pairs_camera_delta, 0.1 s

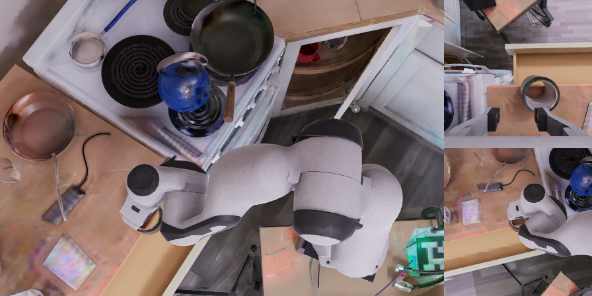R -174 124 1444, -3 20 98, -56 81 -18, 45. Camera 1569, 0 -25 -97

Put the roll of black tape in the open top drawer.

position x=-19 y=+8 z=+7 rotation rx=-2.9 ry=+1.1 rz=-1.3 grip=+1
